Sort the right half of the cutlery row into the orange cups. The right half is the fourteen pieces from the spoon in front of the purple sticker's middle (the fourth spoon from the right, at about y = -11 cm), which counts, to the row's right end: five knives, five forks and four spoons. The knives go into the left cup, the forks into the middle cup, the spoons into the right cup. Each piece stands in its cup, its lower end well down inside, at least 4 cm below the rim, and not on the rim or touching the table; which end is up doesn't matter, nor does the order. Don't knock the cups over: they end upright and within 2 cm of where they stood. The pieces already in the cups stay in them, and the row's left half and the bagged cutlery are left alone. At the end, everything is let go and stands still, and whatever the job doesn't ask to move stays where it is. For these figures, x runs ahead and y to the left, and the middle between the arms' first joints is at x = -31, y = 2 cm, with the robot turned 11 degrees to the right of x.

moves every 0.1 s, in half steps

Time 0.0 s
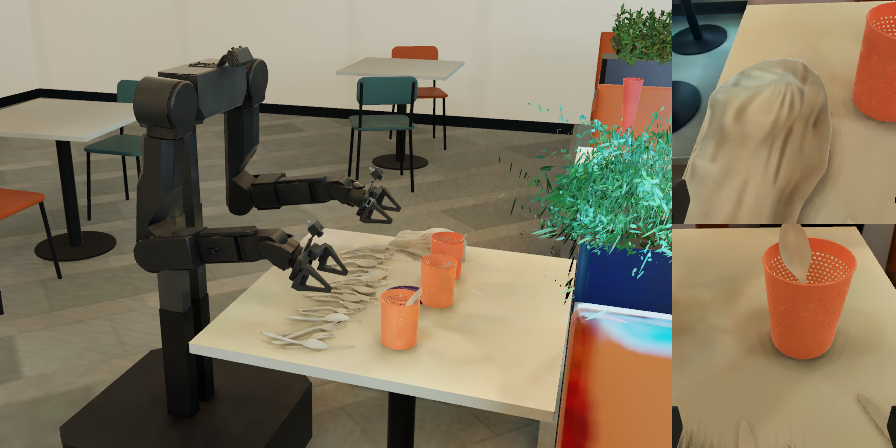C520 R504684644586538466463500407099e388680679 L545683758588538472469503405099e435679807

R493492504502500508500
R484490511507498517500
R480464516508496523500
R474450518510496528500
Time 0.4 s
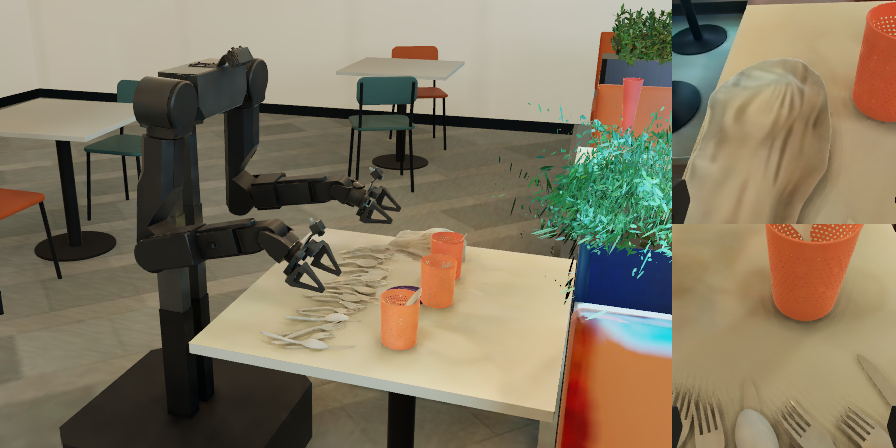C520 R499684647576557470463500407099e390680678 L545683758588538472469503405099e435679807

R475436515509496526500
R476434517510494528500
R476440519510494528500
R478440519509494526500
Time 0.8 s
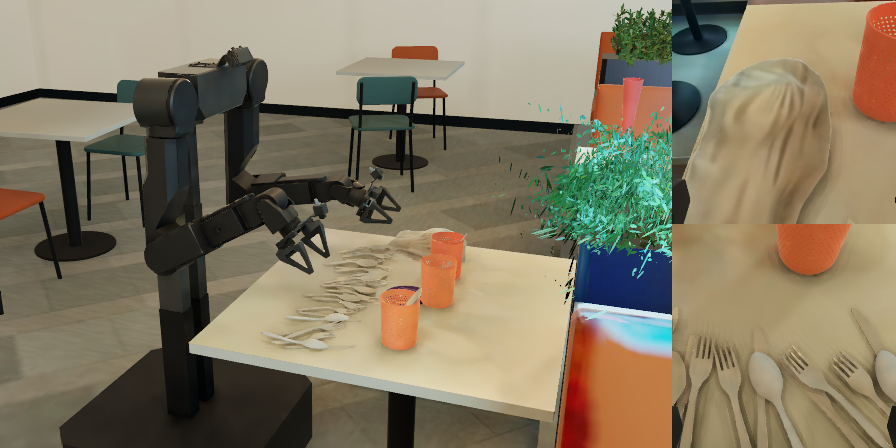C520 R492675651559578478465500406099e397677669 L545683758588538472469503405099e435679807

R480450518509494526500
R483454515506494523500
R461474494489488536500e579224137
R450488499496492538500e593244254
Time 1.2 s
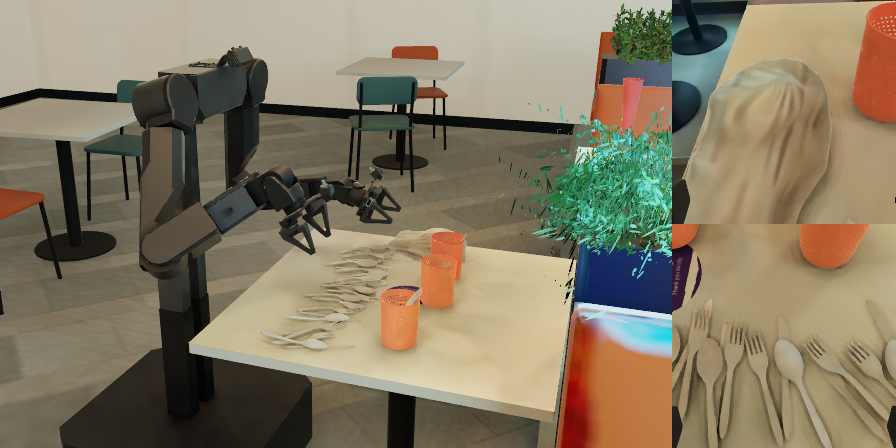C520 R493665655553584487467506406099e407655629 L545683758588538472469503405099e435679807

R448500500500496535500e572308355
R456498485492498525500e542370420
R483496492494496508500
R497504511
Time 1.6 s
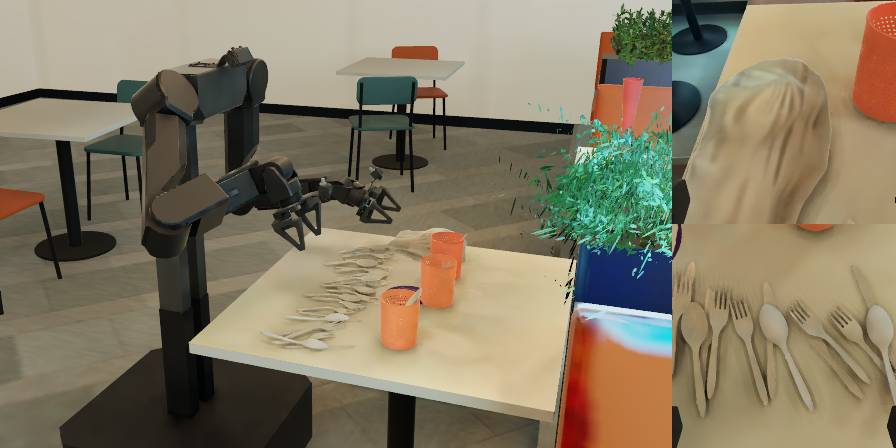C520 R487663653542589485467500406099e416632613 L545683758588538472469503405099e435679807

R496508509
R496508507
R496508507
R496508507
R495508505
R497506505
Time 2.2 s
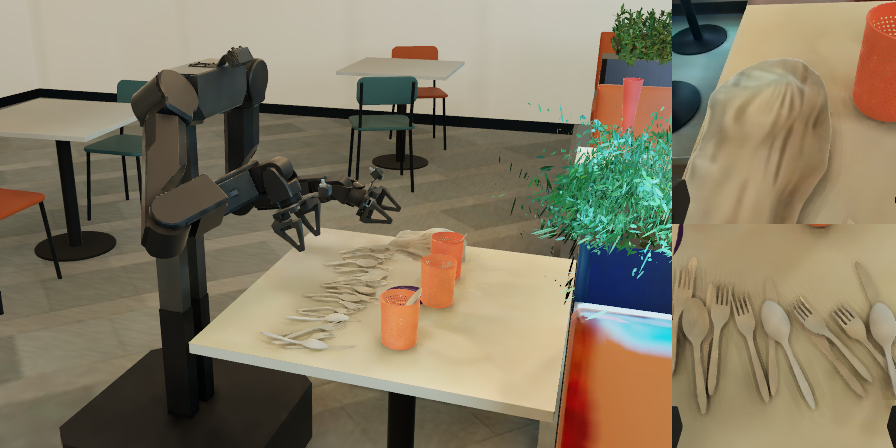C520 R487664654542590486467501406099e416632613 L545683758588538472469503405099e435679807

R499504502
hold
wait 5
R495512483501498510482
R490524463503494518482
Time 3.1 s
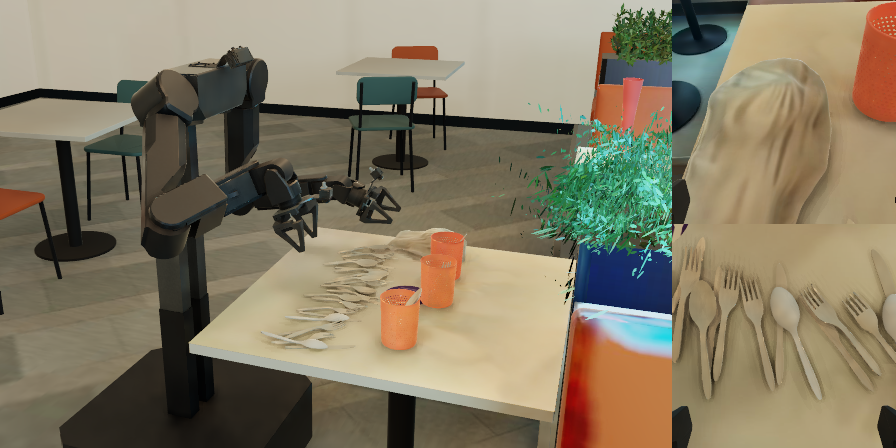C520 R486666656538592492473502404085e415631612 L545683758588538472469503405099e435679807

R487536423503496524460
R479550388501500533466e452432463
R479556373498502538460e467424464
R482550368496498538478
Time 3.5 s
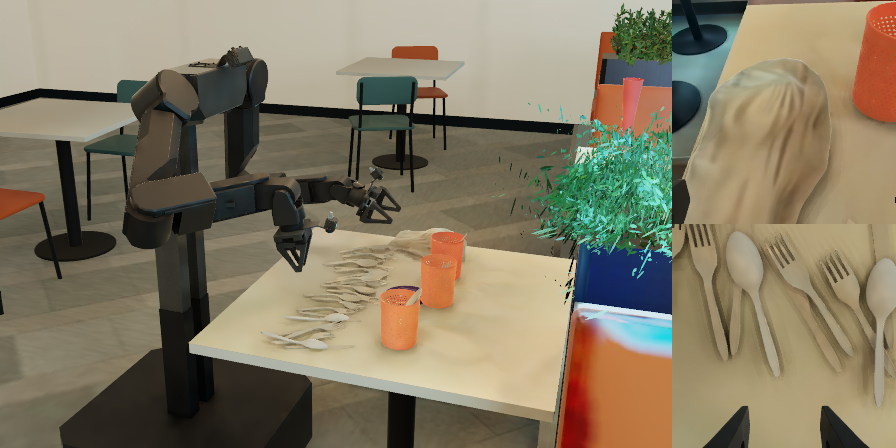C520 R481677643515599500483502402029e409623608 L545683758588538472469503405099e435679807

R487548379500498535491
R483552380499500534500
R484550392498502532500e520462488
R485550400498504530500e529464492
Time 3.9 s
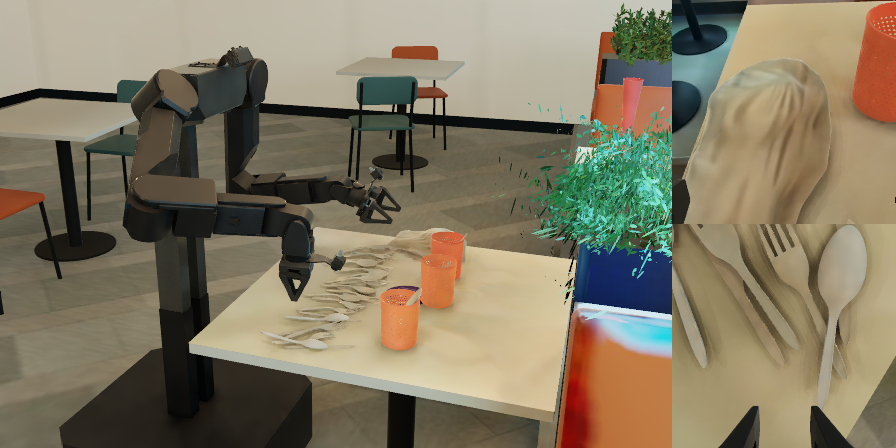C520 R478689628491600504490503401024e410619606 L545683758588538472469503405099e435679807

R488548414494504516500
R491556432495510504500
R495554468497506503500
R494556493497504505500e525510508
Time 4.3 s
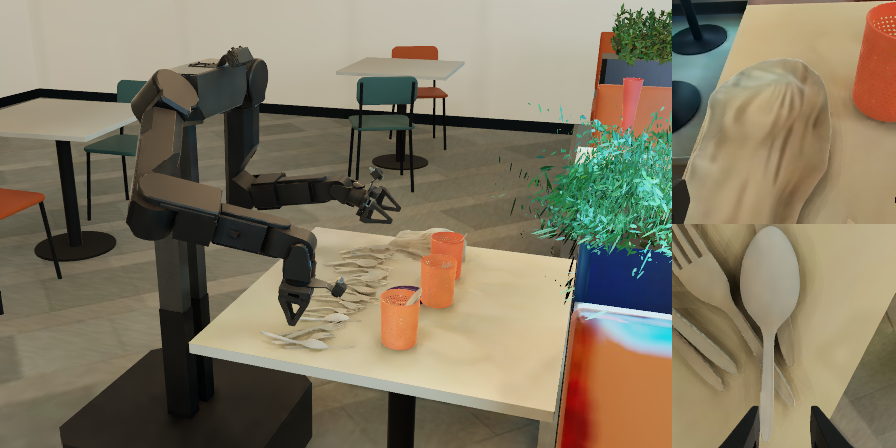C520 R478698619488599503487501401024e413618607 L545683758588538472469503405099e435679807

R503546510e529508506
R502532506
R515514494
R511514495
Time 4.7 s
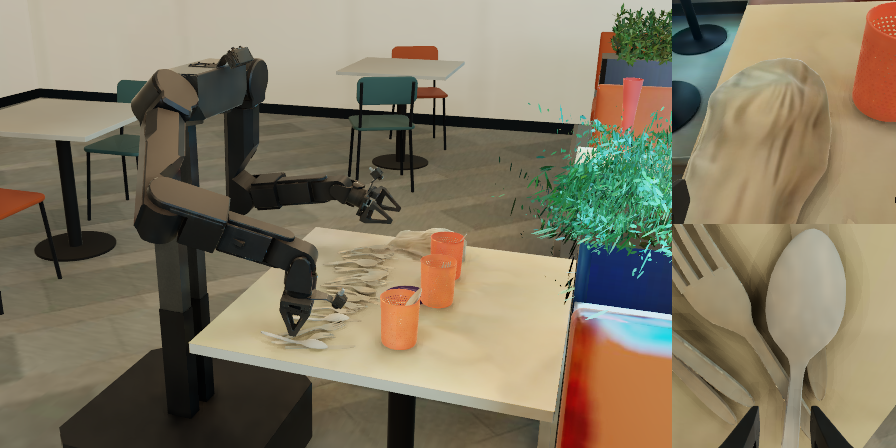C520 R478705622487599503488502401024e416621608 L545683758588538472469503405099e435679807

R507512494
R504510493
R502506491e512490499
R499504490e510488497
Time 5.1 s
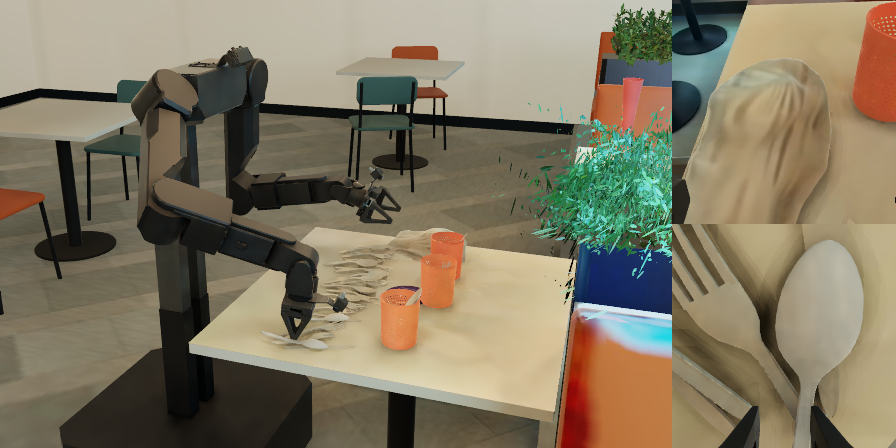C520 R478708624486599503488502401024e418621609 L545683758588538472469503405099e435679807

R503496487
R512488482
R509490481
R506494486
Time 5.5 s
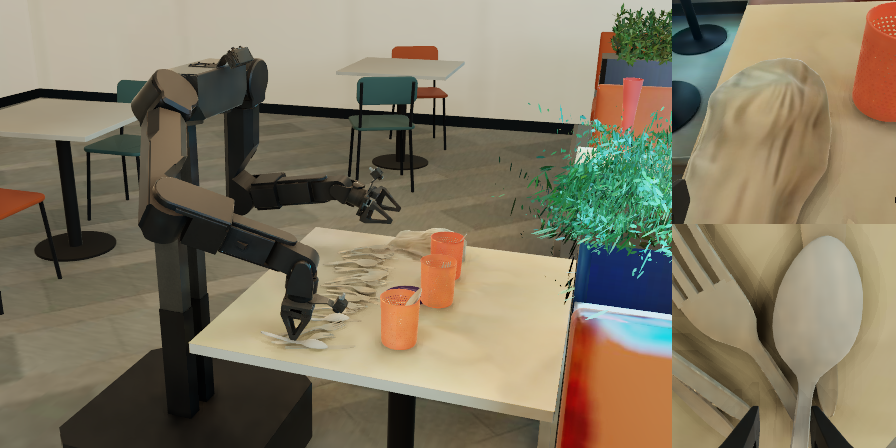C520 R478708623486599503488501401024e419621608 L545683758588538472469503405099e435679807

R504496491
R500498494
R499498496
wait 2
R499500496
R498500494500504500500
R498500492
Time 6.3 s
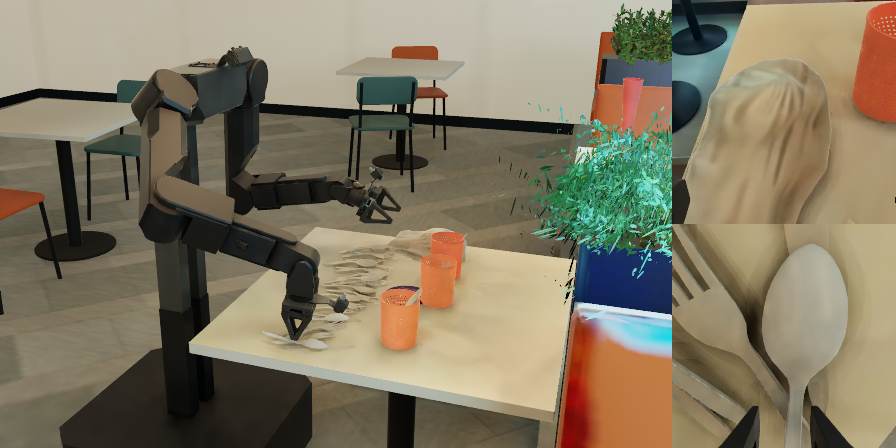C520 R479708622486599502487500401024e419621608 L545683758588538472469503405099e435679807

R499500490500506500500
R500500492500506500500
R498502494
R497504497e508490498
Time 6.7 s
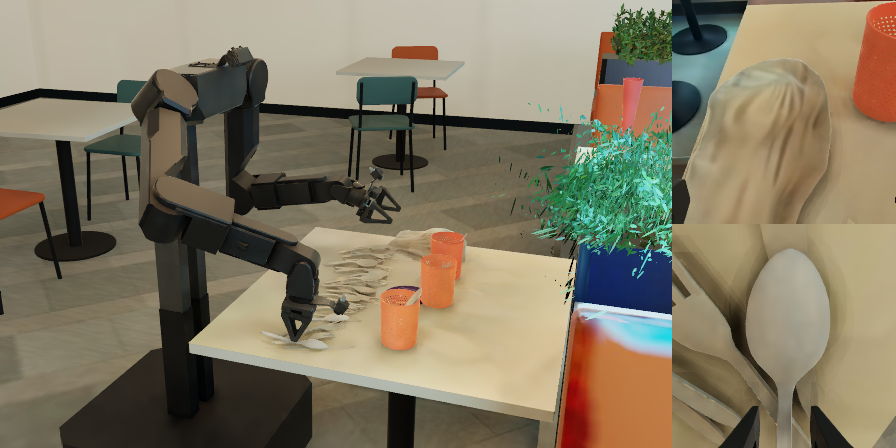C520 R479708621487599503484501401024e419620608 L545683758588538472469503405099e435679807

R498506499e508490498
R495508495
R493514496
R492516500
